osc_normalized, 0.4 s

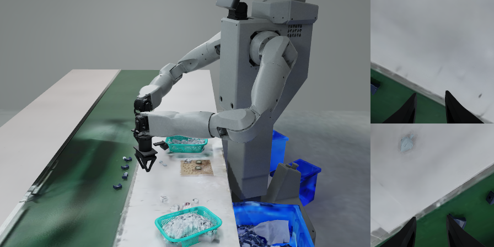R 514 -132 87, -1 -1 -100, 86 51 -2, 34. L 574 121 90, 0 -3 -100, -20 98 -3, 32. Camera 972 1697 886, -33 -88 -34, -94 35 0

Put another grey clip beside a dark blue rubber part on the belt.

[-0.341, 0.379, -0.011, 0.002, 0.000, 0.180, 0.24, -0.566, 0.163, -0.002, -0.025, 0.005, -0.092, 0.30]
